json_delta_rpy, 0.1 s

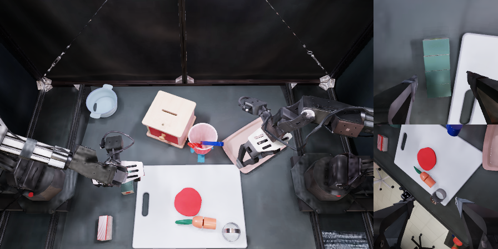R 4 -181 246, -25 42 -87, 44 -75 -49, 60. L 7 193 68, 26 3 -97, 17 -99 2, 60. Camera -230 -25 937, 45 2 -89, 0 -100 -2

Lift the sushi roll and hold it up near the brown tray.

{"left": {"position": {"x": 0.9, "y": -0.1, "z": -6.4}}}
